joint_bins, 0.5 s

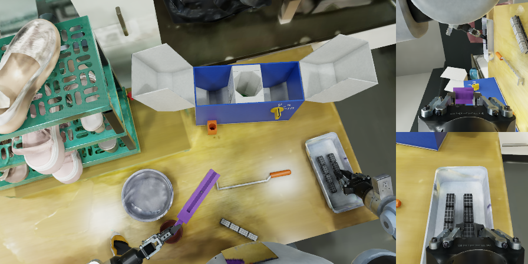R joints -126 45 53 114 47 -20 -1, 230 -432 25, 56 4 -83, 6 -100 0, 20. L joints 79 -11 21 -107 74 -3 -59, 193 123 201, 35 -94 1, 13 4 -99, 30. Camera 170 71 1178, 26 -7 -96, -26 -97 0

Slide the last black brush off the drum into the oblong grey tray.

128 128 127 128 128 129 128 94 128 128 128 128 128 128 128 0
